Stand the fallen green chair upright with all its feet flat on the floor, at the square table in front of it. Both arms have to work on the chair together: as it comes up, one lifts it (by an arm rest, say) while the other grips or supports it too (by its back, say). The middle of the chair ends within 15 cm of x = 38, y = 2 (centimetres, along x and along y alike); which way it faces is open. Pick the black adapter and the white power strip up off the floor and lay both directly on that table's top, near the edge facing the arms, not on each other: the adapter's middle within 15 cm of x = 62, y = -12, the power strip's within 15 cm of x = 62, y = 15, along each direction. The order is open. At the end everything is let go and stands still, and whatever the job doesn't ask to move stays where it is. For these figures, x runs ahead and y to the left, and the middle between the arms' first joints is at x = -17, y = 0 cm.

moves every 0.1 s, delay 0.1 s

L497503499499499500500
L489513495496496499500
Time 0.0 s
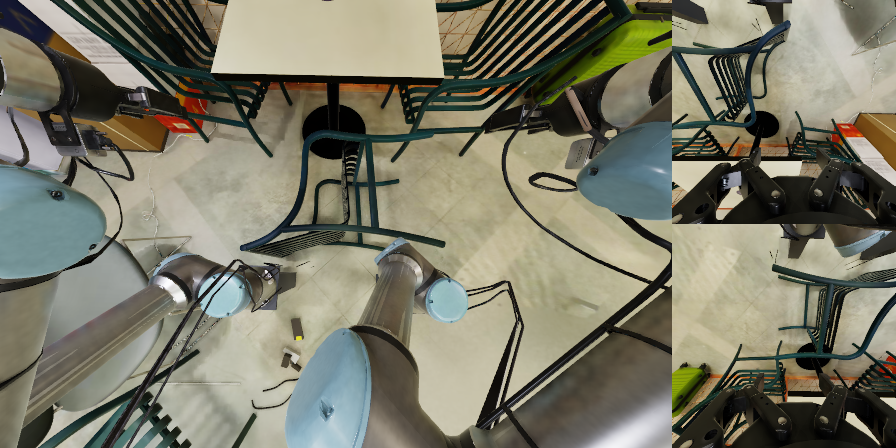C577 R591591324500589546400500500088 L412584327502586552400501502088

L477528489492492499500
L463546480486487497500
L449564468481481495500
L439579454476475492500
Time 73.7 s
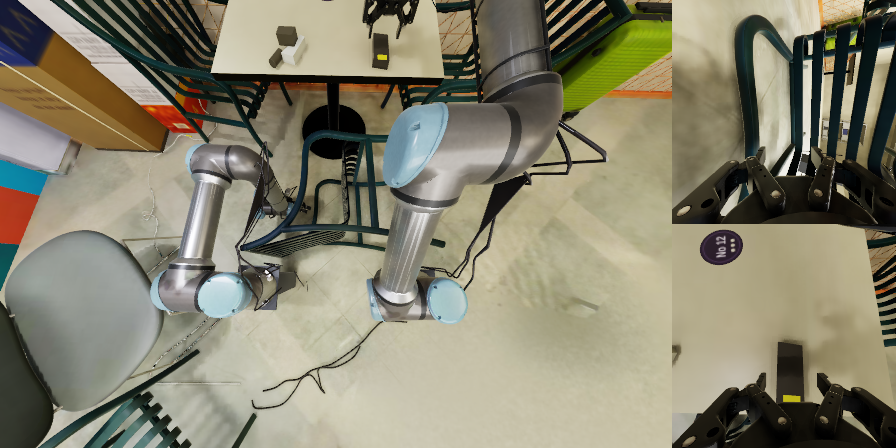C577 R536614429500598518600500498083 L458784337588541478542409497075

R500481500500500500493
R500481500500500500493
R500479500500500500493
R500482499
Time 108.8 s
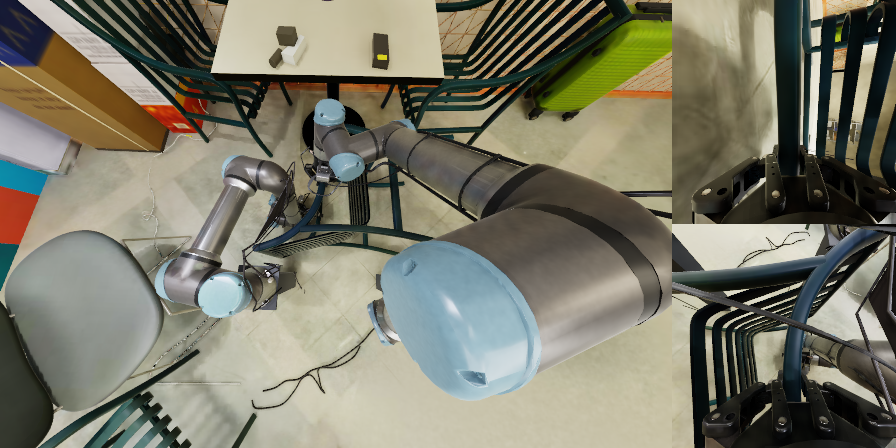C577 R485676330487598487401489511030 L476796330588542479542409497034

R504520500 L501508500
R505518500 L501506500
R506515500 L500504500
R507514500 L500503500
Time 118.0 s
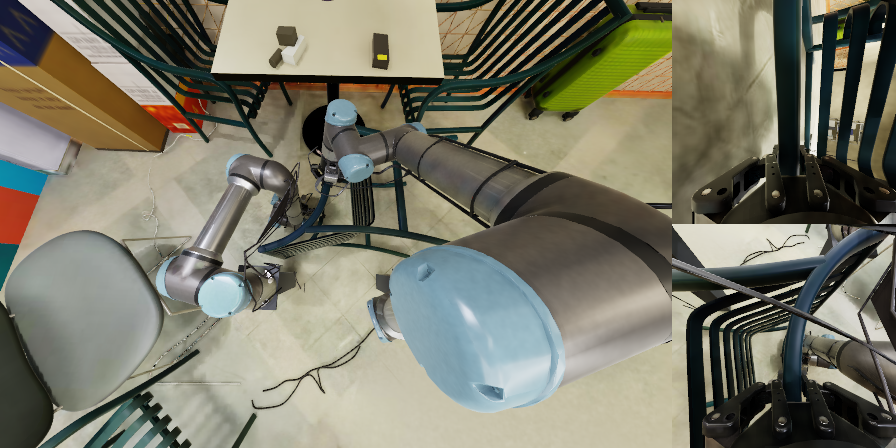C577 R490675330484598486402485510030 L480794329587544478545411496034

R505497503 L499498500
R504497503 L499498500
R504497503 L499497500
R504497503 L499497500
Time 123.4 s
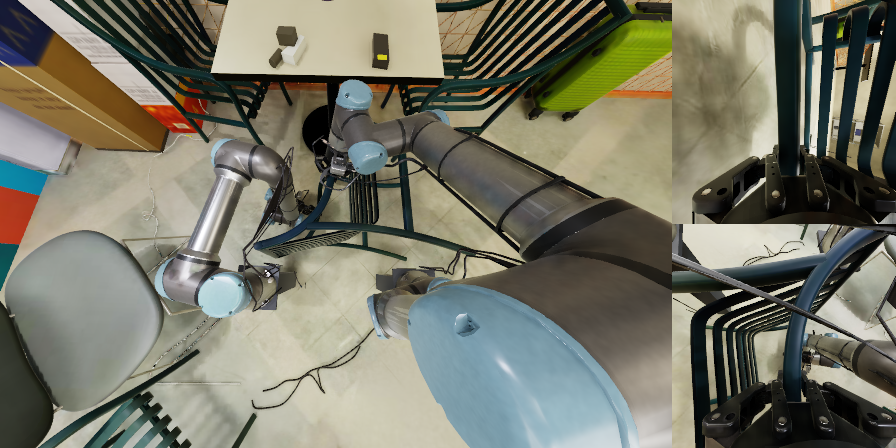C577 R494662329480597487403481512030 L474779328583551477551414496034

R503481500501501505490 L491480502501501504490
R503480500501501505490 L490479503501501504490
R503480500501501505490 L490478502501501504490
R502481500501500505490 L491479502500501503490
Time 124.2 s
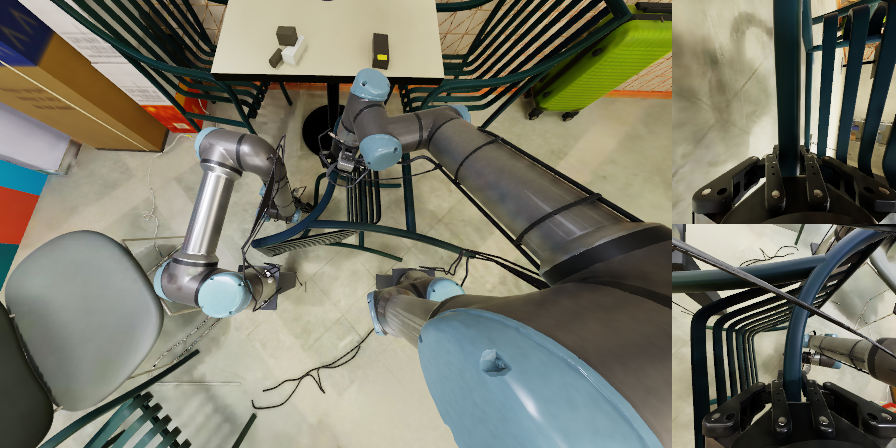C577 R497654329473595487404475513030 L470770329579556475557418495034

R503481499501501505490 L490478502501501504490
R503482500501501505490 L491480502501500504490
R503482500501501505490 L491479502501500504490
R503481500501501505490 L490478502501501504490
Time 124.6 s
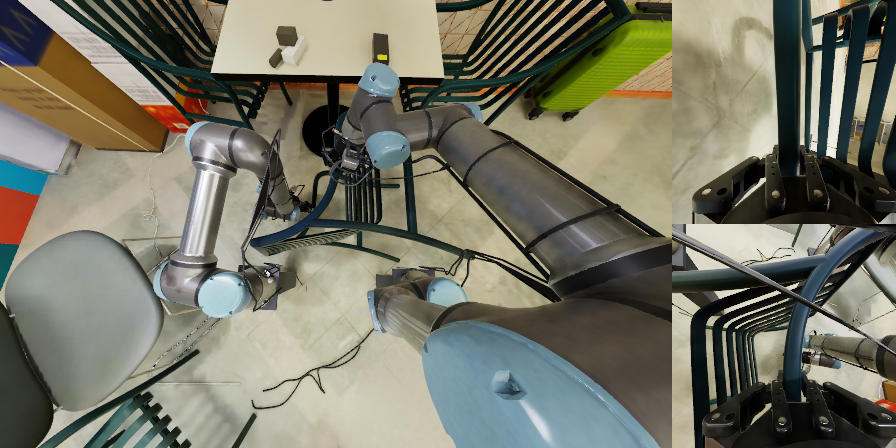C577 R498651329470595488405472514030 L467766329577559475559420494034

R503482500501501505490 L491480502500501503490
R503482499501501505490 L490479502500501504490
R504482499501500505490 L490478502500501504490
R503483499501500505490 L491479502501501504490
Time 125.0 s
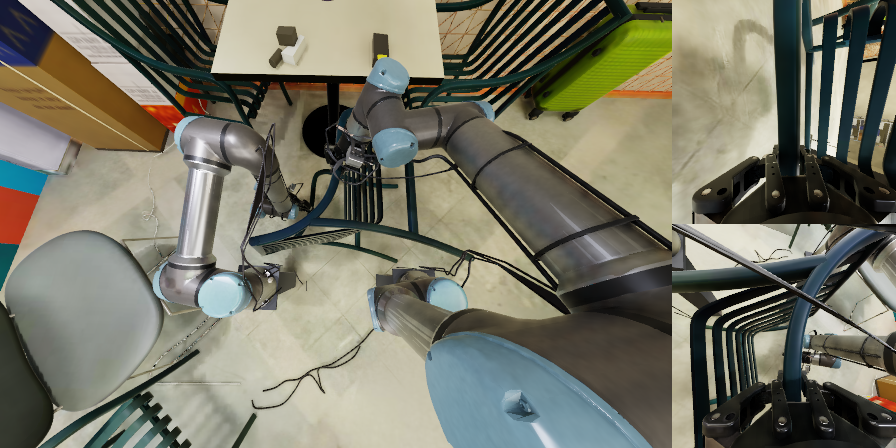C577 R499647329467594488406468515030 L465761329575561475562422494034

R504483499501500505490 L490479502501501504490
R504483499501501505490 L490478502501501504490
R503484500501501505490 L491480502501501504490
R504483500501501505490 L490479502501501504490
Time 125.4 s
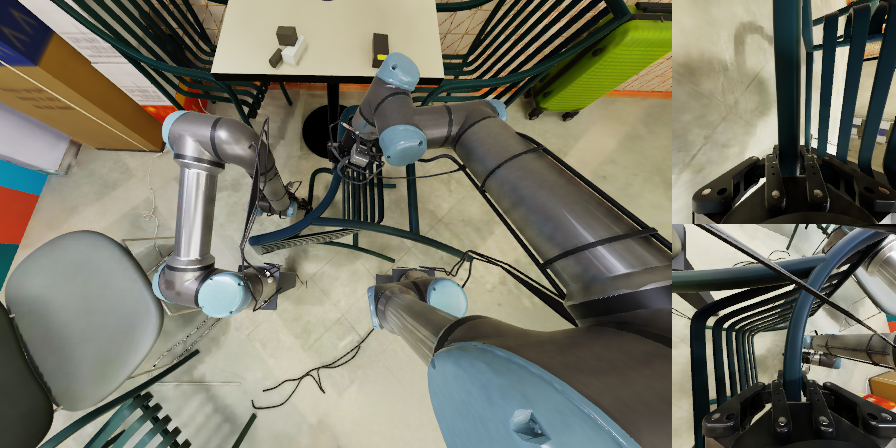C577 R501644328463592489407465515030 L463757329572564474565424493034

R504483500501501505490 L490478502501500504490
R503484500500501505490 L491479503501500504490
R503483499501501505490 L490479503501500504490
R504483499500501506490 L490478503501501504490
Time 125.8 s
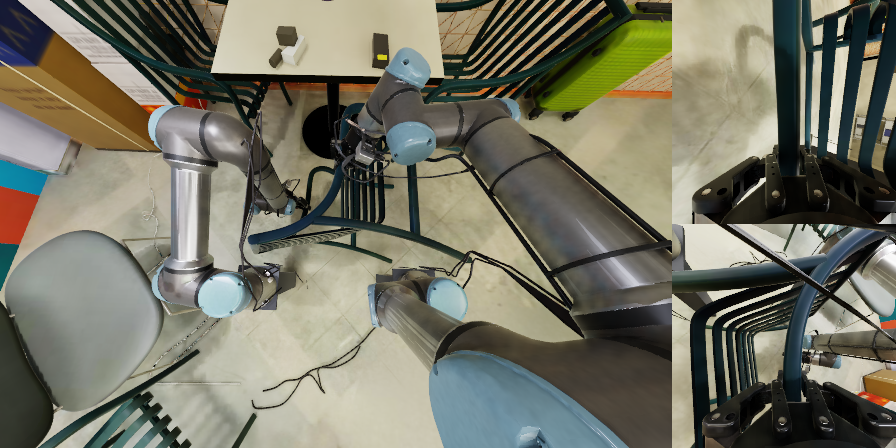C577 R502641328460591489409462516030 L460752329570567474567426492034

R503484499501500505490 L491479503501501504490
R504484500501500506490 L490479503501501504490
R504484500501500505490 L490478502500501504490
R503485500501501505490 L491479502501501504490
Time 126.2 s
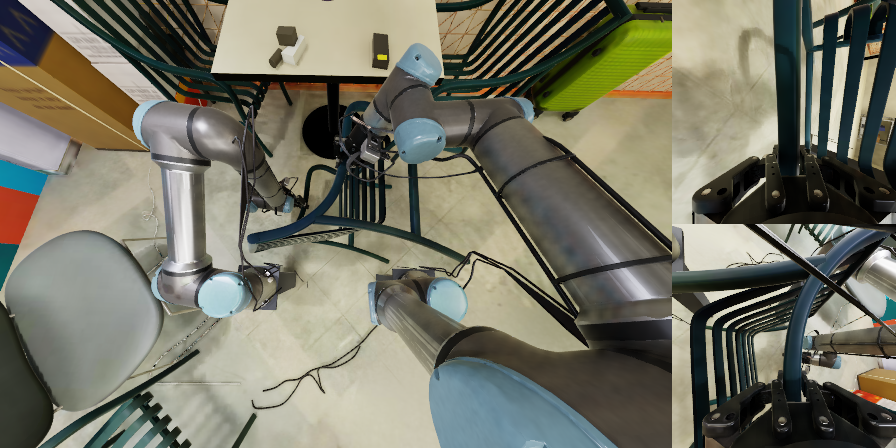C577 R504637328457590490410459516030 L458748330567569474570429492034

R503484500501501505490 L490479502501501504490
R504484500501501506490 L490478503501500504490
R503485500501501505490 L491479503501500504490
R504485500501501506490 L490479503501500504490
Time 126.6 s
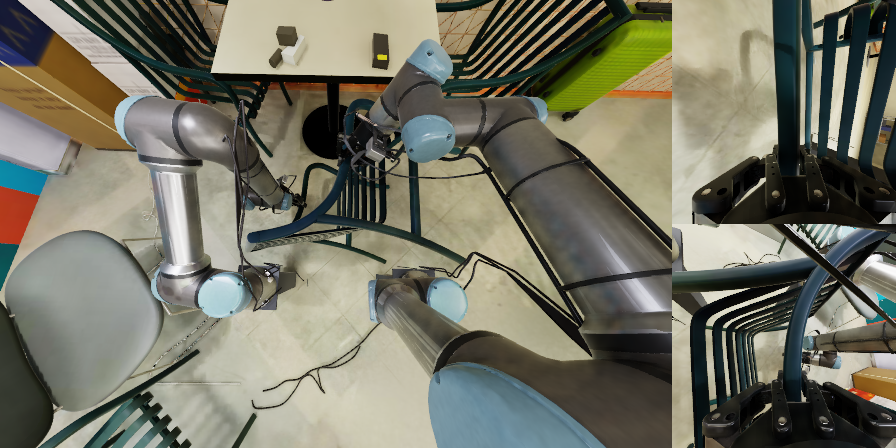C577 R505635327454588490412456516030 L455743330565571474572431491034

R504485500501501506490 L490478503501501504490
R503486500501501505490 L491480503500501504490
R503486499501500505490 L490479503500501504490
R504486499501500505490 L490478503501501504490
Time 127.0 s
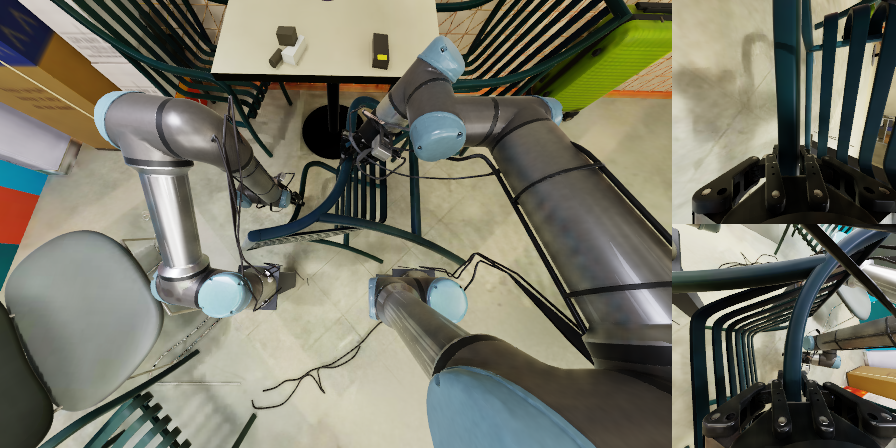C577 R506632327450586491414452517030 L453738331562574473574434490034

R503487500501500505490 L490480503501500504490
R504486500501501506490 L490479503501500504490
R504486500501501506490 L490478503501500505490
R504487500501501506490 L491479503501500504490
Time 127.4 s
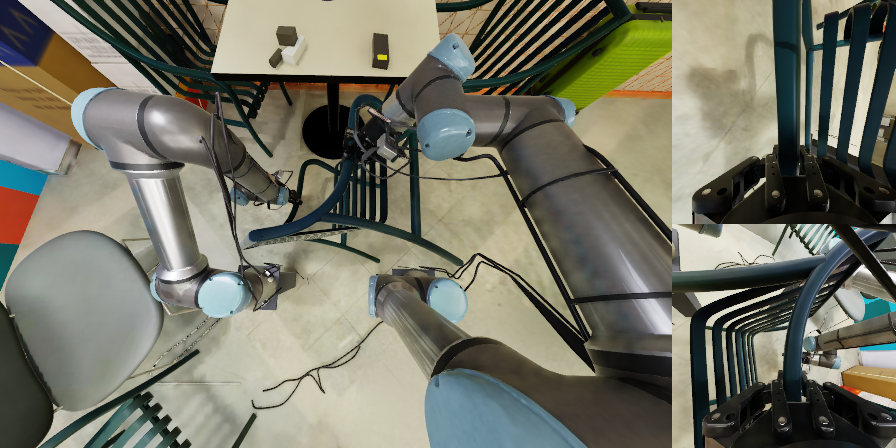C577 R508629327447585491416449517030 L450734331559576473577437490034

R504487500501501506490 L490479503501500505490
R504487500501501506490 L490479503501501505490
R503488500501500505490 L490480503501501504490
R503488500501500506490 L490479503501501505490
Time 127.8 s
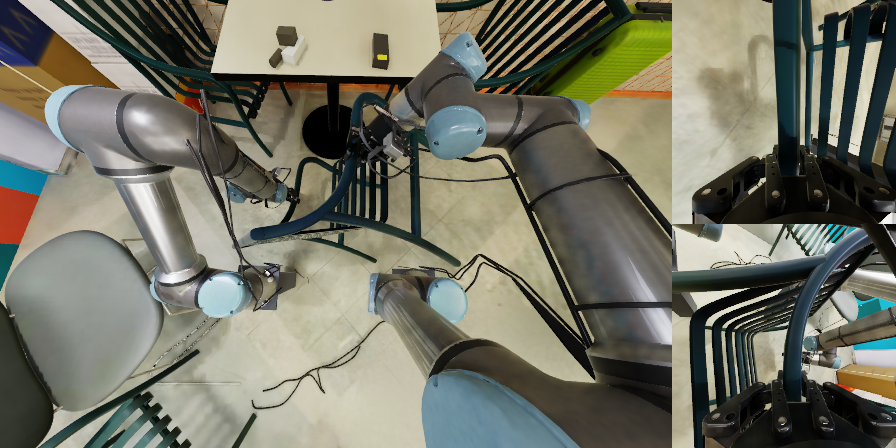C577 R509627327444582492418446517030 L448729332556578474579440489034

R503488500501500506490 L489478503501501505490
R503488500501501505490 L490479503501500504490
R503488500501501506490 L490479504501500504490
R504488500501501506490 L490478504501500504490
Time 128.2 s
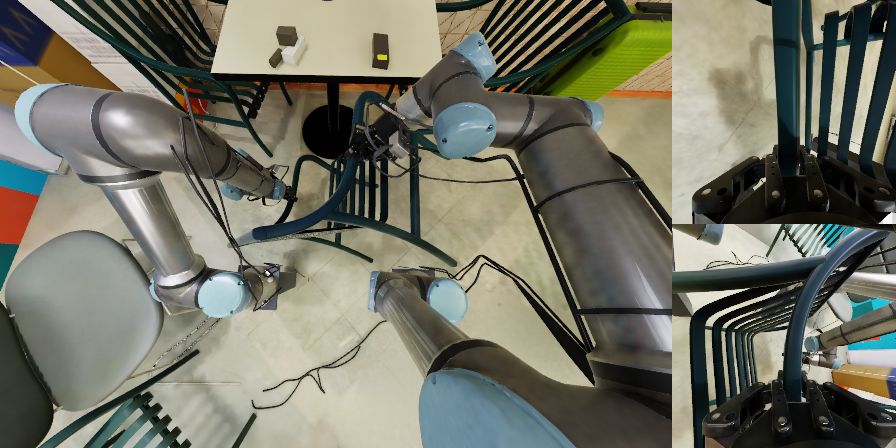C577 R510625327441580492420443517030 L445725332553581474581443488034

R504489501501501506490 L491480504501500504490
R504489501501501506490 L490479503501500505490
R504489500501501506490 L490479503501500505490
R503490500501501506490 L490480503501501505490
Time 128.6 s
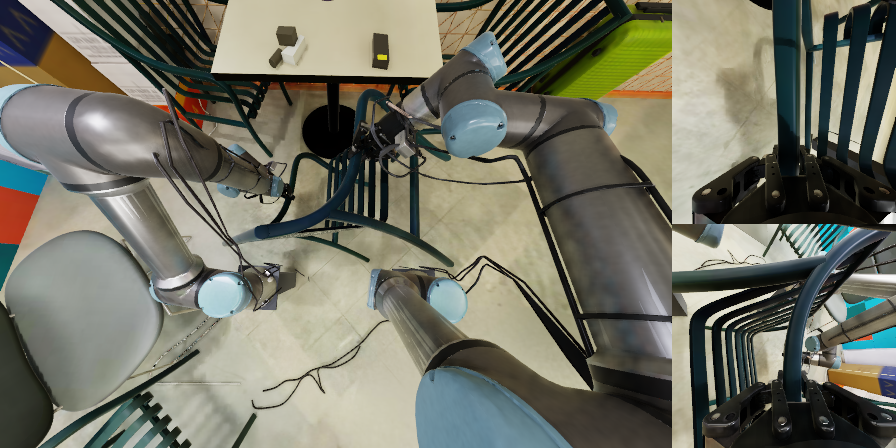C577 R512623327438578493422439517030 L443720333550583474583446488034

R503490500501500506490 L490480503501501505490
R503491500501500505490 L491481503500501505490
R502491501501500505490 L491482504501500504490
R502492501501501505490 L493484504501500504490
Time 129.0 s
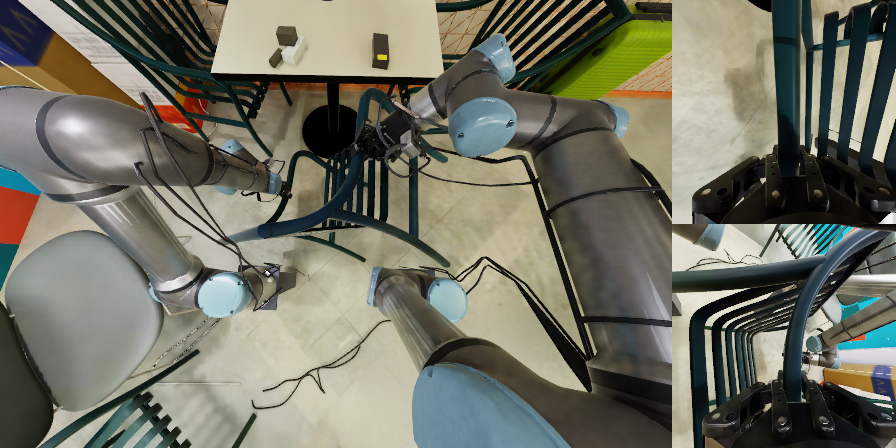C577 R513622326435575493425436517030 L441716333546585474585450487034

R502493501501501504490 L494485504501500503490
R502493501501501504490 L494486505501500503490
R501493501501501504490 L494487504501500503490
R501494501501500504490 L494487504501500503490
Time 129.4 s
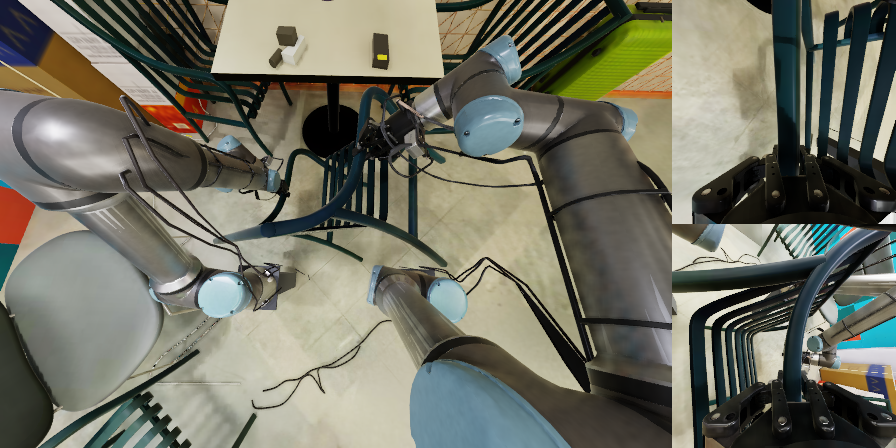C577 R514621326433574494427434517030 L439713334544586474587452487034

R501494501501500504490 L495488504
R501495501501500504490 L495489504501500503490
R500495501501501503490 L496490504
R500495501501501503490 L496490503
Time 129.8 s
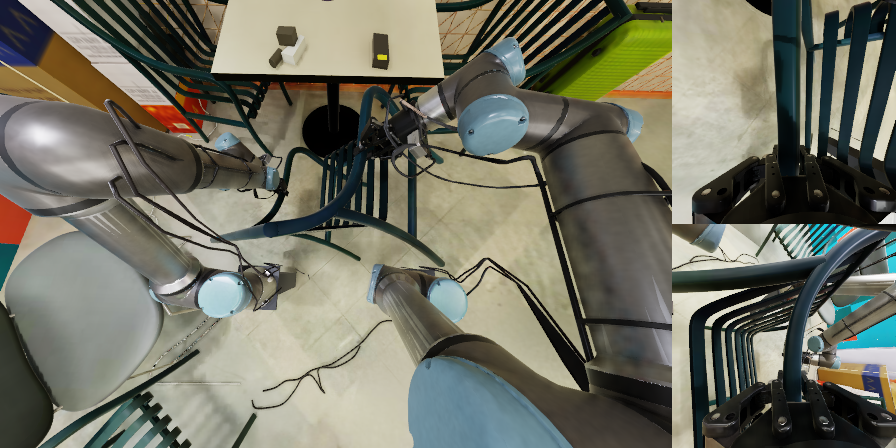C577 R515620327431572494428432517030 L438711334542587474588454487034

R500495501 L497491503
R500495500 L497492503500500502490
R499495501 L498493503
R499496500500500502490 L498493503
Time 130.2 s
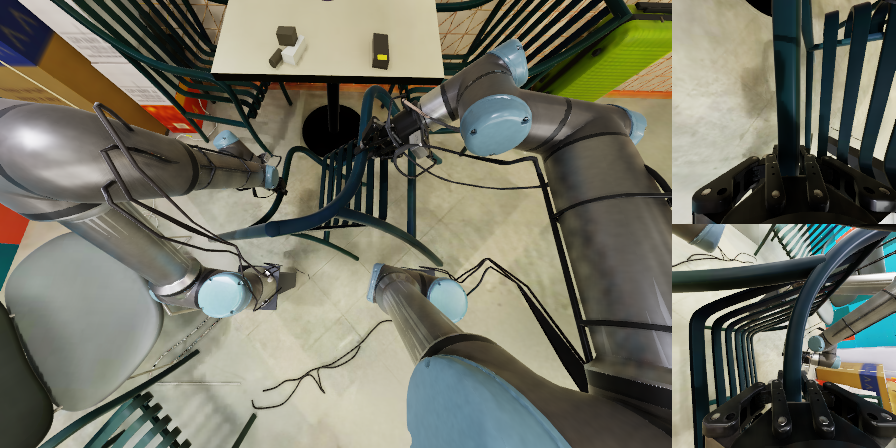C577 R515620327430571495429432517030 L437709334541588474588455487034

R499496500 L498494503
R499496500500500503490 L498494503501500501490
R500496501 L499494503
R500496501 L499494503
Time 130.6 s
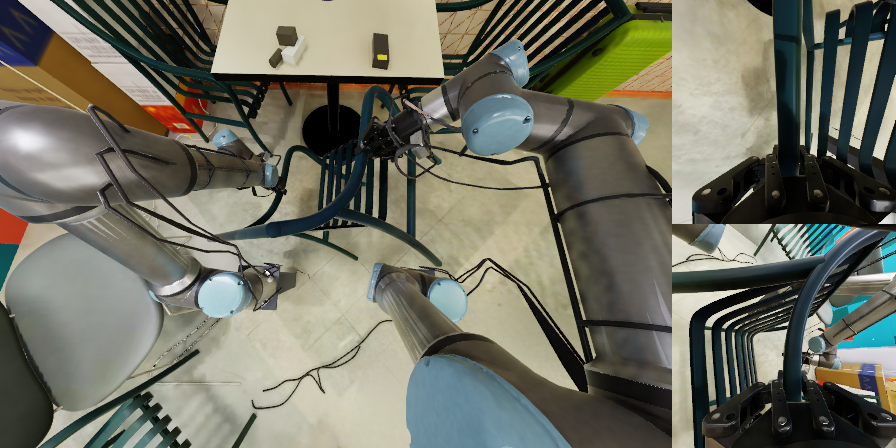C577 R515619326429571495430431517030 L436708335540588474589456487034

R500496502 L499494502501500501490
R499496502 L498494502
R499496502501501502490 L498494502
R499496502 L498494502501501501490
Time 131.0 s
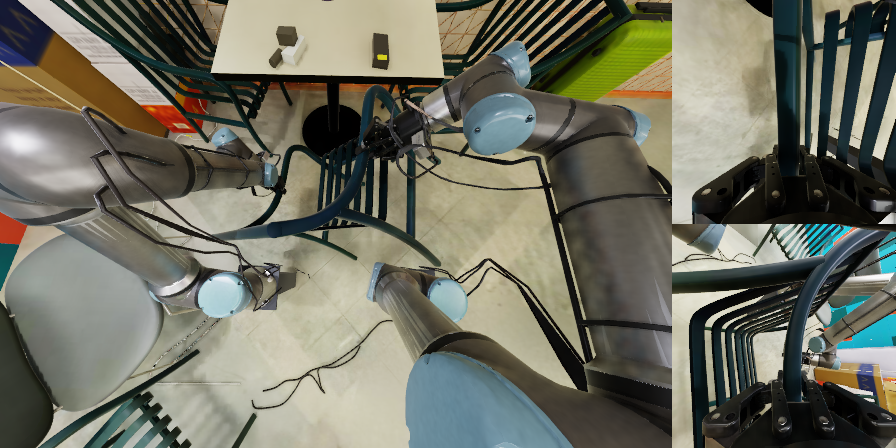C577 R516619326429570495430430517030 L436708335539588474589456486034

R499496502 L498494503
R499497501 L499495503
R499497501 L499495503
R499497501 L499495502501500501490
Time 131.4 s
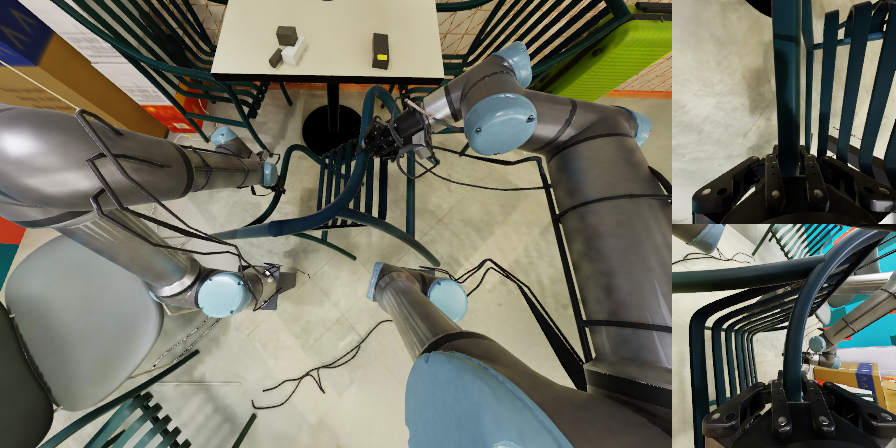C577 R516619326428569495431430517030 L435707335538589474589457486034

R499497501 L499496502
R499497501 L500496502
R499497501 L500497502
R498497501 L500497501
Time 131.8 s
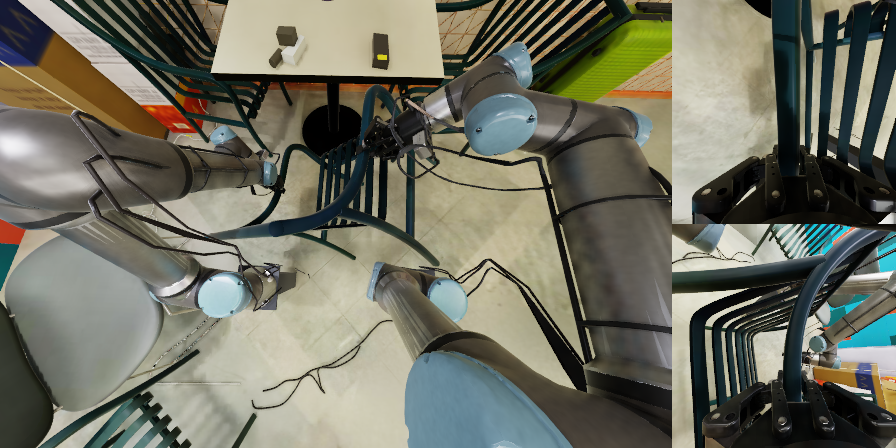C577 R516619327428569495431430517030 L435706335538589474590458486034

R498497501 L501498501
R498497500 L501498501
R498497500 L501498501
R498497500 L501498501
R498497500 L501498501
R498497501 L501498501
R498497501 L501498501
R498497501 L501498501
R498497501 L501498501
R498497501500500502490 L500497501
R499497501 L500496501
R499496501500500503490 L499495502500500501490
R500496501501500503490 L498493502
R500496501501501504490 L497491503501500502490
R501495502501501504490 L496488504501500503490
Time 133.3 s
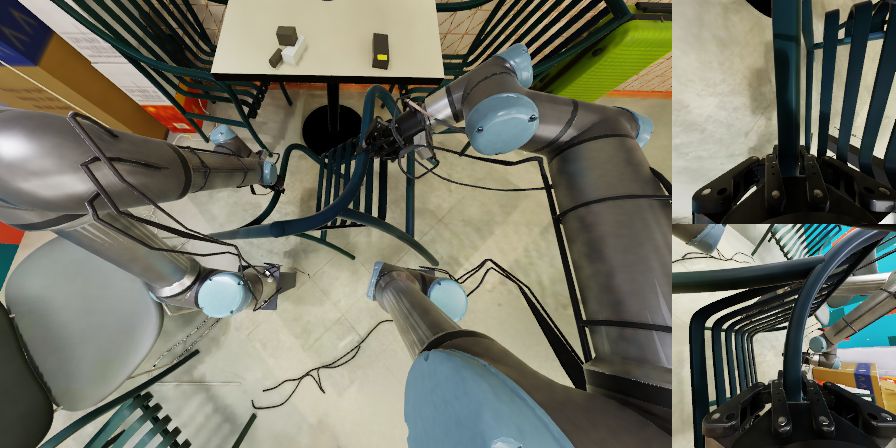C577 R516619326427568495432429517030 L435705335537589474590458486034

R502495502501501505490 L494486505501501504490
R503495501501501505490 L492483506501501505490
R503495501501501506490 L491481507501501505490
R504495501501501507490 L490479507502501506490
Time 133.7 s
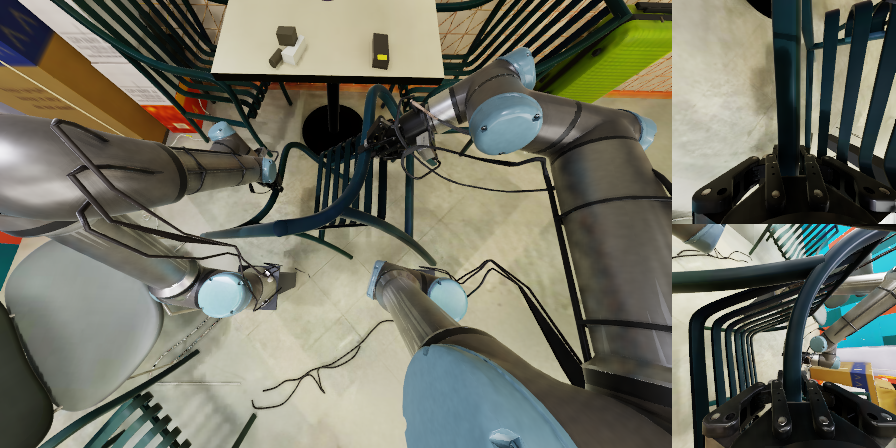C577 R517619327425566496434426517030 L433703336534590474591461485034

R503496501501501506490 L491481506502501505490
R503497501501501506490 L491480507502501506490
R504497502501501507490 L491480507501501506490
R503497502501501507490 L491481507501501506490
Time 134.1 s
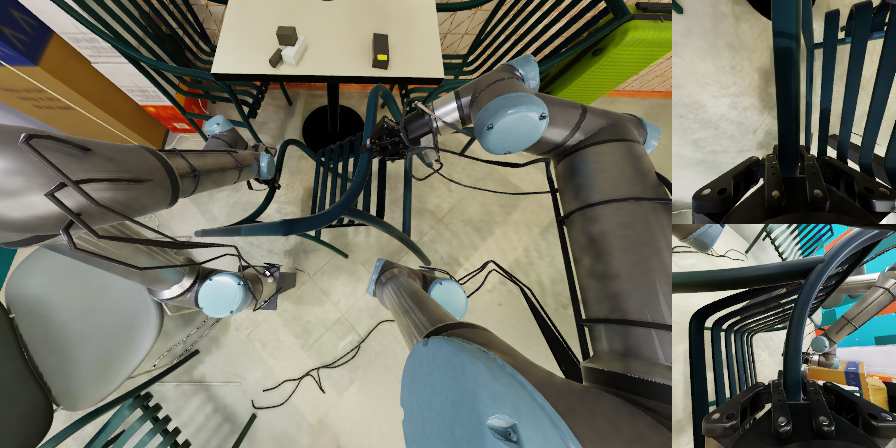C577 R518618327422563497438423517030 L431698337530592475593466484034

R504498502501502507490 L491480508501501506490
R504499502501502507490 L490479508502501506490
R504499502501502507490 L491480508502501506490
R504500502501502507490 L490479508502501506490
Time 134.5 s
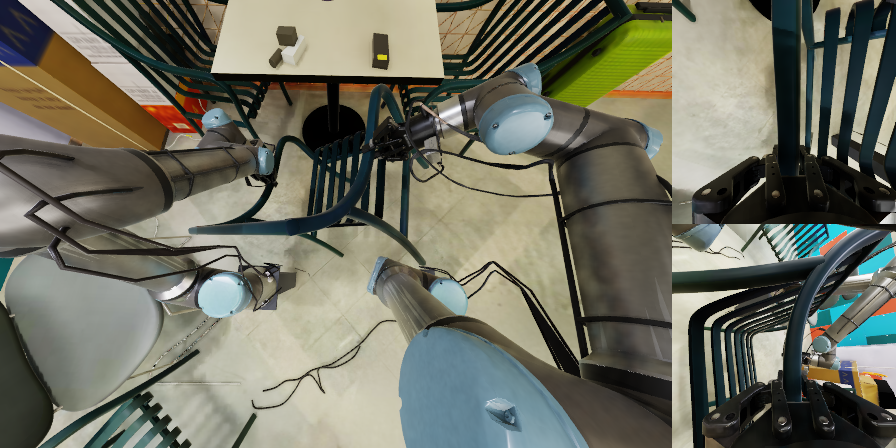C577 R520618327419559498442420517030 L428694339525594475594471483034

R504501502501502508490 L490479509502501507490
R504501502501502507490 L491480509501501506490
R505502502502502508490 L491479509502501507490
R505503502502502508490 L491479510502501507490
